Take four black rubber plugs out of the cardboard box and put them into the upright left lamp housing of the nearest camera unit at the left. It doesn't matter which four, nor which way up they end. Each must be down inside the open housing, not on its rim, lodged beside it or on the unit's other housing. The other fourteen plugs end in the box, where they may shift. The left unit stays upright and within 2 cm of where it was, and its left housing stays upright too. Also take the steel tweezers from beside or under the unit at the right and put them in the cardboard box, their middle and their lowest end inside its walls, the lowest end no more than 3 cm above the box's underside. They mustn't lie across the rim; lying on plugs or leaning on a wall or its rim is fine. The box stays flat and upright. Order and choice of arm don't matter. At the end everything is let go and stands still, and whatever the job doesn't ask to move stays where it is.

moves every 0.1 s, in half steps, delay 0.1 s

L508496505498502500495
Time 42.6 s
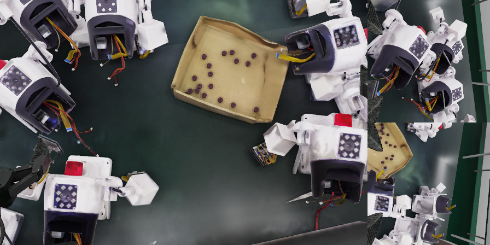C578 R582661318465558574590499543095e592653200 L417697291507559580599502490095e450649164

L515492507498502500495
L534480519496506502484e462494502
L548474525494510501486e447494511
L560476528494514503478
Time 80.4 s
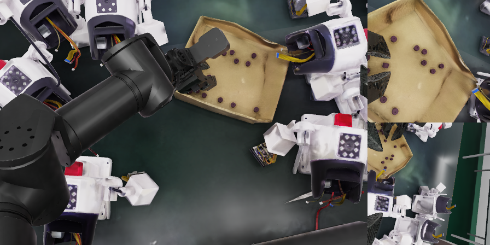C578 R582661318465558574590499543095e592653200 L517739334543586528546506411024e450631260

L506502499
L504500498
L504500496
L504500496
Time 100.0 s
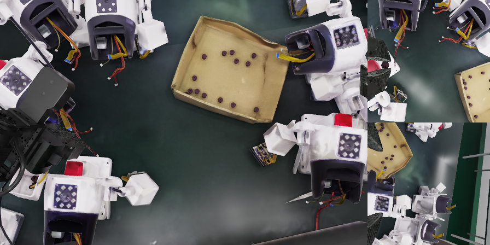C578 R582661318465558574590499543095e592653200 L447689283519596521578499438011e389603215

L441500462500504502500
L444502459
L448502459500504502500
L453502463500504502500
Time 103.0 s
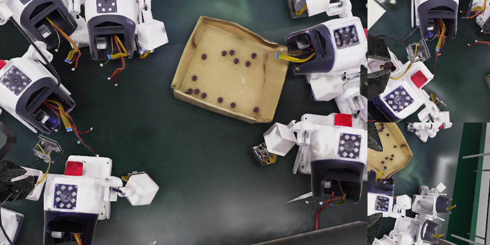C578 R582661318465558574590499543095e592653200 L423695267518596520573500432016e386583195

hold
hold
hold
hold
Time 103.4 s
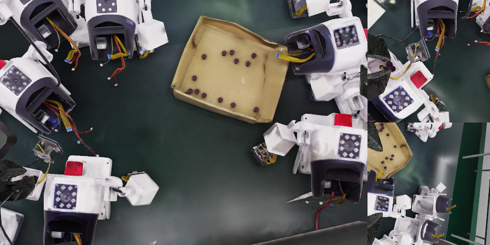C578 R582661318465558574590499543095e592653200 L423695267518596520573500432017e386583195

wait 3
L502486500
L506472501
L520460502502504498500
L534458501504506496500
L552476499507510493500
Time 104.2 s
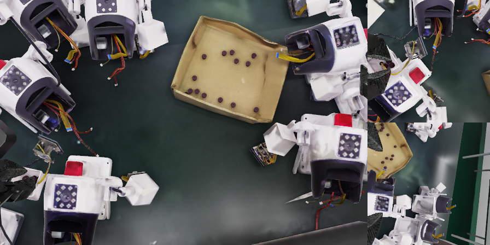C578 R582661318465558574590499543095e592653200 L426690266519596519572499431017e386581194

L564494498509512491500
L571504493507512489500
L573506489507512489500
L575506491507514487500
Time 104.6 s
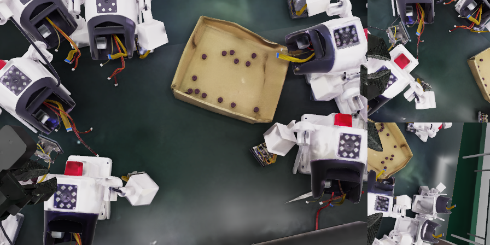C578 R582661318465558574590499543095e592653200 L438689266527594523567499426017e386581194

L577508489505514486500
L575508489505512488500
L577506489507512489500
L575506489507514487500
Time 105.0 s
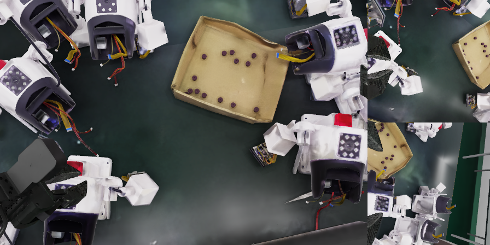C578 R582661318465558574590499543095e592653200 L453690265536590525560498420017e386585196

L575508489507514487500
L576510487505512488505
L578510487505512488505
L574516487505510490500
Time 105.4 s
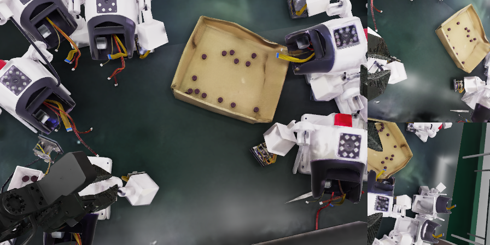C578 R582661318465558574590499543095e592653200 L467692263545585525552498414019e386592199

L570522486503506492500
L570526484503506492500
L568528484503506494500
L566532482501504494500
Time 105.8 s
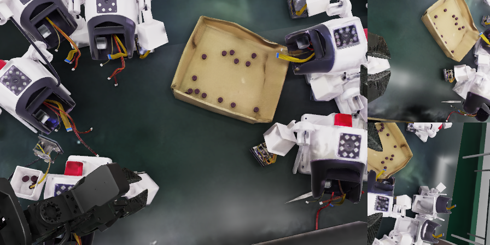C578 R582661318465558574590499543095e592653200 L481696261551582526547499412021e388603203

L568530484501506494500e525572508
L566532484500506496500e530572505
L568530484501504494500
L566530484503504494500
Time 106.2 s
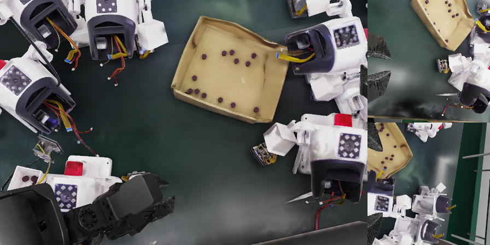C578 R582661318465558574590499543095e592653200 L494703259554580525544498410021e393616206

L564532484503504494500
L566532482501504494500
L566532484500506496500
L566532484502506496500
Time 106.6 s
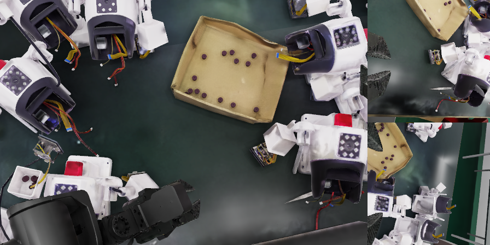C578 R582661318465558574590499543095e592653200 L507709257558578525541499409021e399627208

L566530486503504494500
L566530484501504494500
L566530486503506494500
L566530486503506494500e547546496
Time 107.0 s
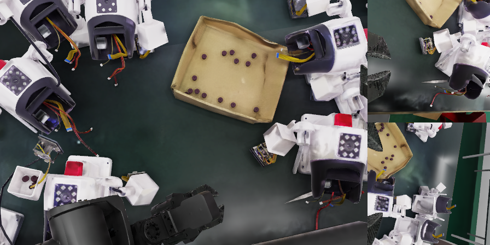C578 R582661318465558574590499543095e592653200 L520715254561575524537500407021e408637210

L564532484500504496500e549544493
L566530482500504496500
L564530486502504496500
L566532486503504494500
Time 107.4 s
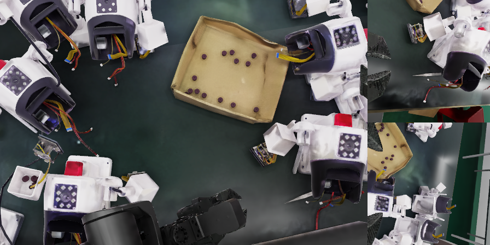C578 R582661318465558574590499543095e592653200 L533721252564573524534501406021e417645210

L565534488503504494500
L561538494
L556540499500504498500
L552540507
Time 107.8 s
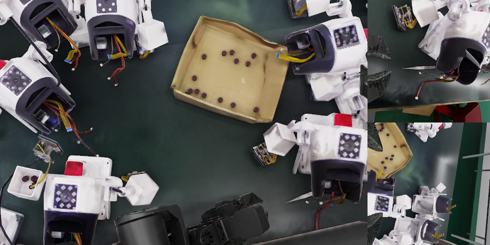C578 R582661318465558574590499543095e592653200 L545728251567571523532501405021e427651211

L543538510
L533528511e540516500
L525524508e532512497
L522520506
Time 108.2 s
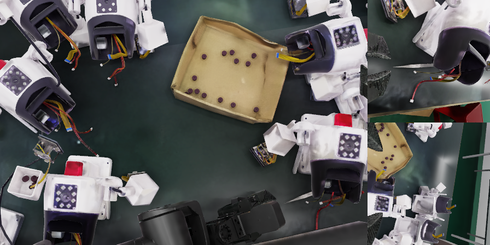C578 R582661318465558574590499543095e592653200 L553735252567571522531501405021e436655213

L520516506
L518512506
L514510505
L510508503
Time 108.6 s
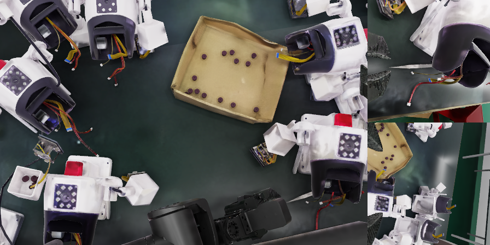C578 R582661318465558574590499543095e592653200 L557739253567571523531501405021e441656213

L510508503
L512508503
L514508503
L510506503
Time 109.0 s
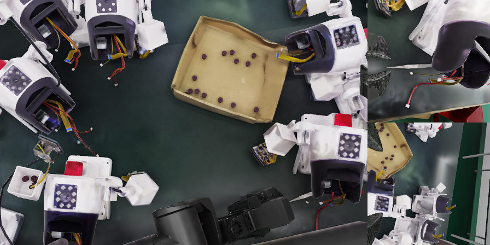C578 R582661318465558574590499543095e592653200 L559741254567571523531501405021e443657214

L504502502
hold
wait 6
L516508502
L530516503
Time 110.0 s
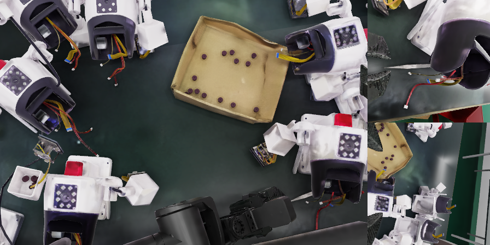C578 R582661318465558574590499543095e592653200 L560742254567571523531501405021e445657214

L534514501
L526514502500498500496
L520512504
L516510502
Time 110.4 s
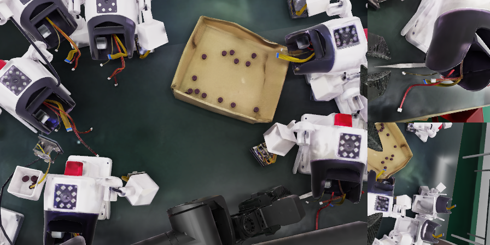C578 R582661318465558574590499543095e592653200 L565744255567571523531501405020e451658215

L514508503
L514508503
L514508503
L510504501
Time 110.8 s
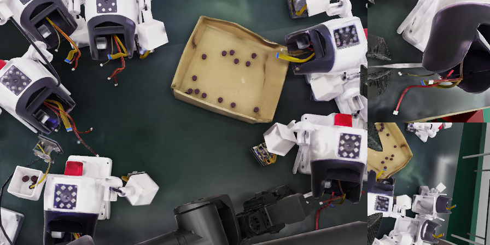C578 R582661318465558574590499543095e592653200 L568746256567571523532501405018e454658215

L506504501
L504506500
L502504500500500500495
L500502498500500500495
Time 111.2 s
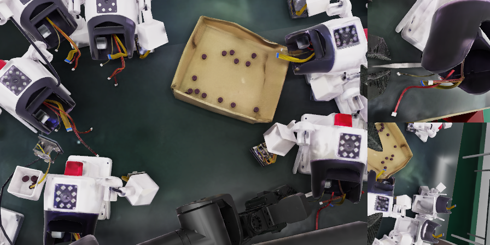C578 R582661318465558574590499543095e592653200 L569747256567571523532501405018e456658216

L500500498500500500493
L500500500500500500494
L500500500500500500495
L500500498498500500495
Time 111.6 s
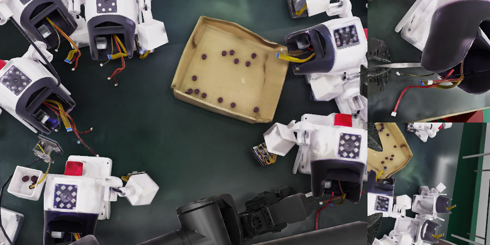C578 R582661318465558574590499543095e592653200 L569747256567570523532501405010e456658216

L500500500498500500495
L500500500500500500495
L500502500500500500495
L500500500500500500495
L500500500500500500506
L500500500
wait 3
L488492497
L478482494
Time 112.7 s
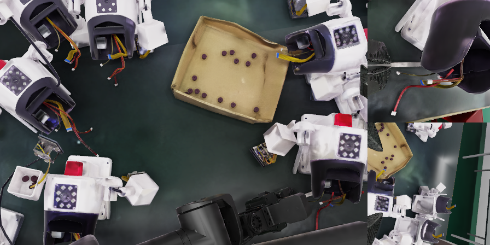C578 R582661318465558574590499543095e592653200 L569747256567570523531501405006e454658215

L457466490
L443452487500498500500
L434454494500494500500
L438458498500490498500
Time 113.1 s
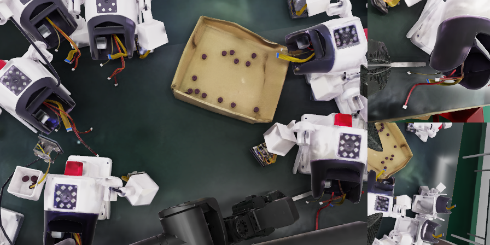C578 R582661318465558574590499543095e592653200 L559741254566571523532501405006e444657213

L458474500500492498500
L456478500500492500500
L443472503500490500500
L431470506500488500500
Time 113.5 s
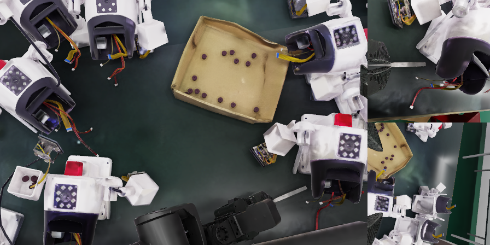C578 R582661318465558574590499543095e592653200 L549735254565571528538501408006e434654209

L433470506500488500500
L438472514500486500500e459480464
L443476525500484500500e467484467
L456482540500482498500
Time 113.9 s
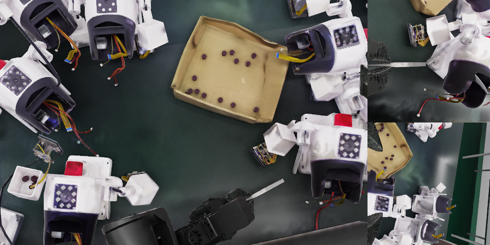C578 R582661318465558574590499543095e592653200 L536730256562571534547501412006e425650204

L465488553500480498500
L472488566500480500500
L473490570500478500500
L477488574502478498500
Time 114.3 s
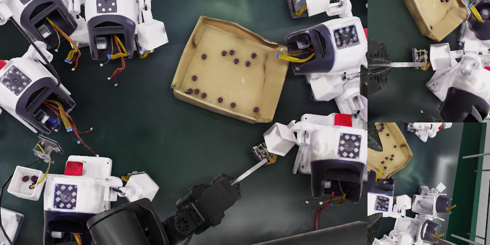C578 R582661318465558574590499543095e592653200 L528727267557571542559500419006e423650202

L475492572500478500500
L475492572500478500500
L479490574502478498500e528514499
L481496573502480500500e534516501
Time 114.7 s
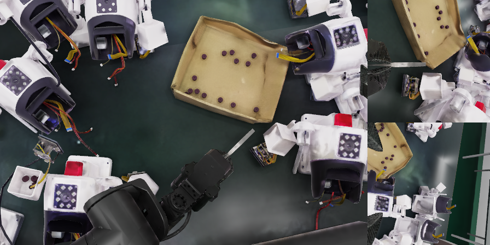C578 R582661318465558574590499543095e592653200 L523726282550571550570501429006e427652203

L485500569500482500500
L489502573500482500500
L490502579500482500500
L492502580500484498500
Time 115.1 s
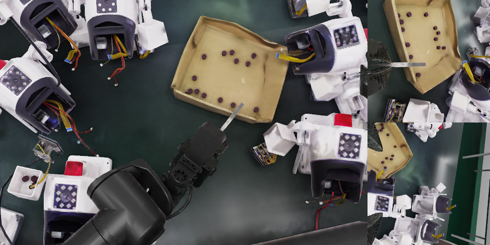C578 R582661318465558574590499543095e592653200 L521727296543571556579501439006e434654206

L490502579502484498500
L491502577502482500500
L495500578500482500500
L495500578500484500500
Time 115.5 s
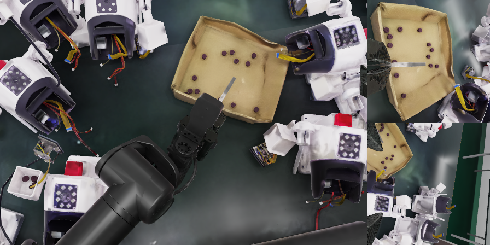C578 R582661318465558574590499543095e592653200 L519728310536571561586501449006e441656212

L490502579502484500500
L493504576502484498500
L493504576500484498500
L496514568500488500500
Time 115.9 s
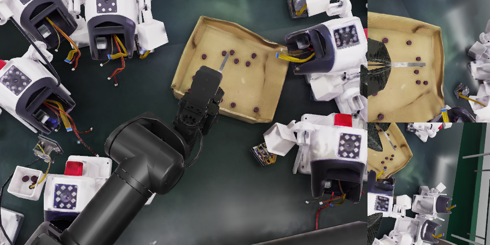C578 R582661318465558574590499543095e592653200 L517729325529571564591500458006e450657220

L499518558502492500500
L500518538
L502518526e503488536
L502518522e499486534
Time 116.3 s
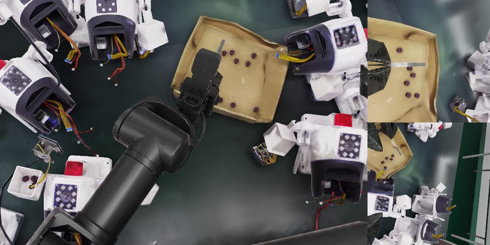C578 R582661318465558574590499543095e592653200 L517733334526571566593500463006e456655227

L498518520
L501514514
L507510511
L503508510
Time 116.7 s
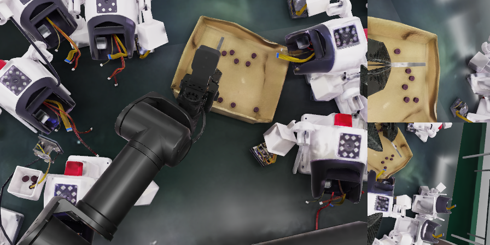C578 R582661318465558574590499543095e592653200 L517737337526571566593501463006e456653232

L503506510e498490522
L505506511e496488526
L499508514
L497506508
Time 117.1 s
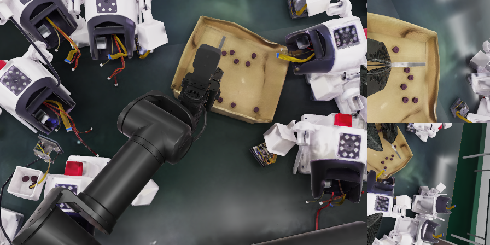C578 R582661318465558574590499543095e592653200 L518739339526571566593500463006e457652235

L504500502
L506496503
L504496502
L504496502
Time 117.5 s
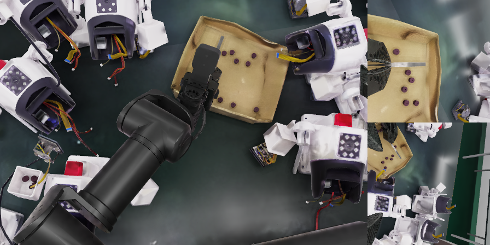C578 R582661318465558574590499543095e592653200 L517740339525571566593501463006e457651236

L504498502
hold
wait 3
L498510500500498500490
L498518500
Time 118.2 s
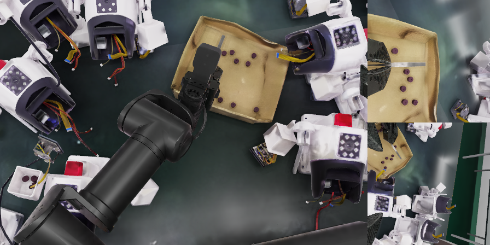C578 R582661318465558574590499543095e592653200 L518740340526570566593501463006e458651236

L500522498
L500518498
L500516500e503492514
L498516502e500492516
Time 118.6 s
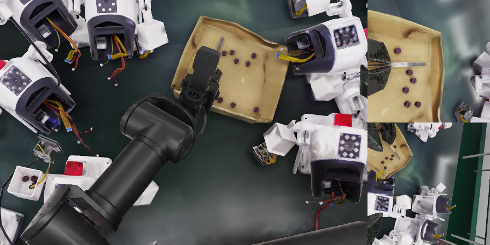C578 R582661318465558574590499543095e592653200 L518743340526570566593500464006e460651237

L494516503
L496512502
L502504498500502500519
L500500500500500500519
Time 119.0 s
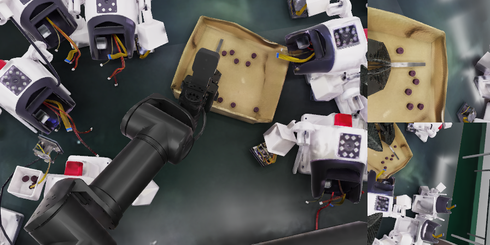C578 R582661318465558574590499543095e592653200 L518746340526571566593501463007e461650239

L498500500500500500516
L498502500500500500507
hold
hold
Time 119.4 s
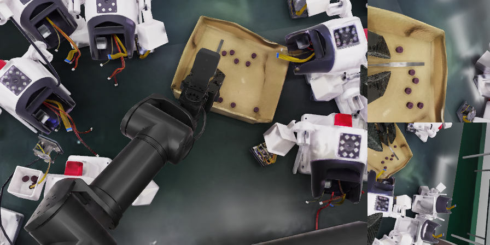C578 R582661318465558574590499543095e592653200 L518746340526570566593500463023e461650239

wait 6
L498484498
L498470496
L494440483500500500507
L491420471500500500507
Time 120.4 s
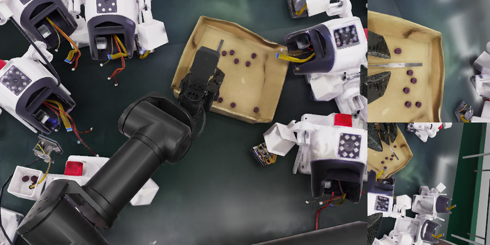C578 R582661318465558574590499543095e592653200 L517742339525571566593501463024e456650237

L486406458500500498518
L483404446500500498515
L479410442502502500523
L481414442502502500516
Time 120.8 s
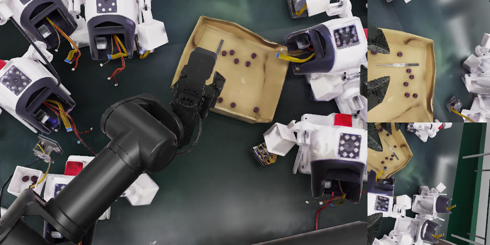C578 R582661318465558574590499543095e592653200 L513724330525571566593501464042e442652230

L486438456500500498515
L490458473500500498508
L493484487
L498494496
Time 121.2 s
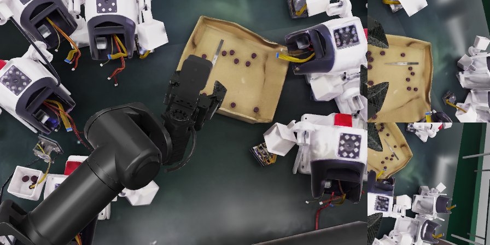C578 R582661318465558574590499543095e592653200 L511712323526570566593501463059e435651225

hold
hold
hold
hold
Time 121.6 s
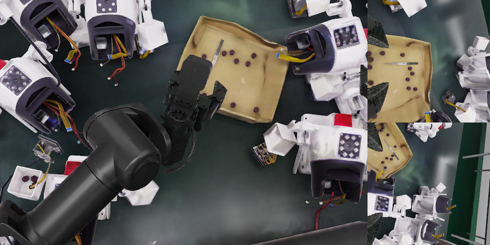C578 R582661318465558574590499543095e592653200 L511712323526570566593501463059e434651225

hold
hold
hold
hold
